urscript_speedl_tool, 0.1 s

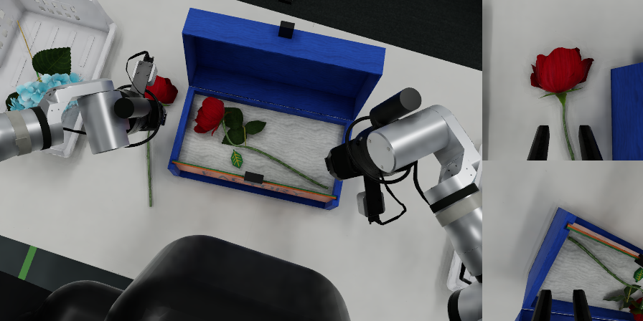R 210 901 172, -19 98 0, -95 -18 -25, 23. L -218 981 309, 8 94 34, 97 0 -24, 31. Camera 1071, 0 98 19, 100 0 0

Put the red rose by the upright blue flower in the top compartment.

speedl(in_tool([0.146, -0.306, -0.163, 0.39, -0.06, 1.18]), a=5) # right
rq_move(188) # right
speedl(in_tool([0.000, 0.000, 0.000, 0.00, 0.00, 0.00]), a=5) # left
rq_move(170) # left
